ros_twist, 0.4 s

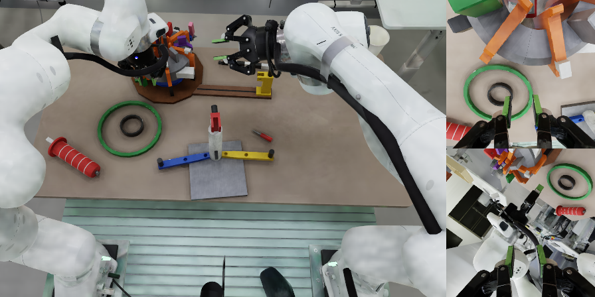R 449 14 355, 23 86 -46, -78 -12 -61, 31. L 499 231 151, -1 1 -100, -2 -100 -1, 35. Camera -150 0 1036, 44 0 -90, 2 -100 1

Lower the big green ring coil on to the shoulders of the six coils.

right_twist: {linear: {x: 0.000, y: 0.000, z: 0.000}, angular: {x: 0.00, y: 0.00, z: 0.00}}
right_gripper: {position: 0.031}
left_twist: {linear: {x: -0.239, y: -0.021, z: -0.130}, angular: {x: -0.02, y: -0.01, z: -0.94}}
left_gripper: {position: 0.035}
